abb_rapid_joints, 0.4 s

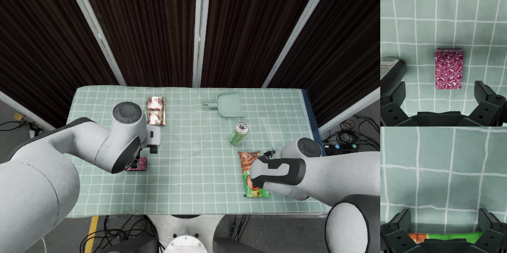R joints -15 13 0 -157 2 169 20, 372 -357 12, -1 1 -100, -99 -12 1, 85. L joints -2 -3 -9 -150 14 145 18, 417 186 124, 0 15 -99, -100 -6 0, 85. Camera 183 -11 888, 41 -1 -91, 2 -100 2
T_ROB_R: MoveAbsJ [-15.4,12.9,-0.5,-156.6,1.9,168.8,20.3], vmax, fine, tool0;
T_ROB_R: g_MoveTo 85.0;
T_ROB_L: MoveAbsJ [-2.1,-2.7,-9.4,-150.1,14.2,144.6,18.5], vmax, fine, tool0;
T_ROB_L: g_MoveTo 85.0;

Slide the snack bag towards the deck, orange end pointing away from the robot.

T_ROB_R: MoveAbsJ [-4.9,9.8,-0.5,-161.5,2.2,171.4,37.5], vmax, fine, tool0;
T_ROB_R: g_MoveTo 84.5;
T_ROB_L: MoveAbsJ [-2.0,-7.6,-3.5,-156.2,-0.9,148.2,37.9], vmax, fine, tool0;
